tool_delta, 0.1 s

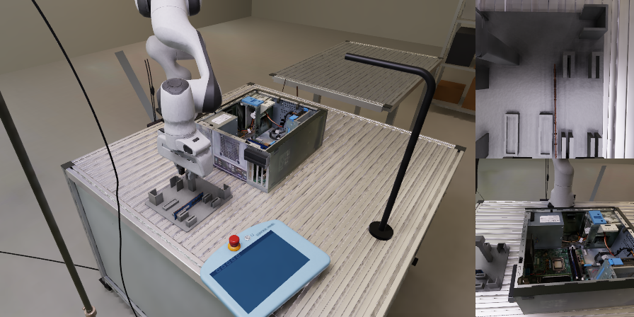R -155 589 796, 1 100 1, 78 0 -62, 23. Camera 742, 0 56 83, 100 -1 0

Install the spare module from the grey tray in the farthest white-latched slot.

R502500550499499499502
